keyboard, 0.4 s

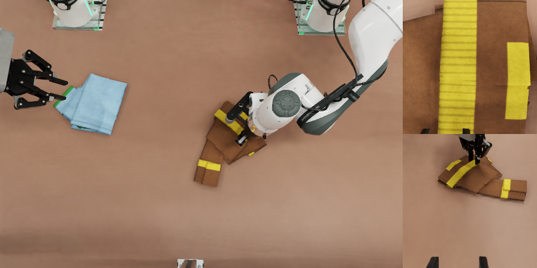R -341 641 327, 66 75 7, -3 12 -99, 37. L 152 993 331, -16 98 11, 68 3 73, 30. Camera 1040, 0 95 32, 100 0 0

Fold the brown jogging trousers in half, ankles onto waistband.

R> x1 L> f1 x1
